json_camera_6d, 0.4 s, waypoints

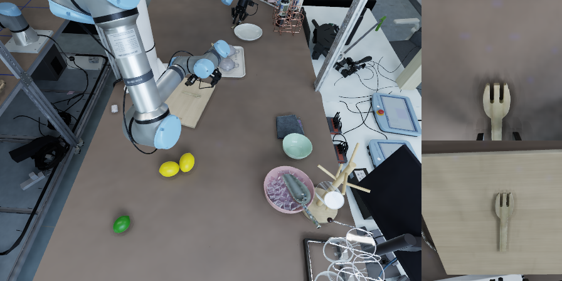R -119 -315 1305, -56 29 78, -35 77 -53, 32. L 186 -868 1800, -31 81 50, 78 52 -35, 32. Camera 1003, 1 -57 -82
{"right": {"position": [-0.119, -0.315, 1.305], "rotation": [0.753, 0.571, 0.327, -0.351, 0.769, -0.534], "gripper": 0.032}, "left": {"position": [0.186, -0.868, 1.800], "rotation": [0.539, -0.284, 0.793, 0.782, 0.518, -0.347], "gripper": 0.032}}

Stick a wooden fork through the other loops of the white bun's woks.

{"right": {"position": [-0.119, -0.314, 1.305], "rotation": [0.757, 0.565, 0.327, -0.344, 0.771, -0.535], "gripper": 0.032}, "left": {"position": [0.186, -0.867, 1.802], "rotation": [0.548, -0.285, 0.786, 0.776, 0.524, -0.351], "gripper": 0.022}}
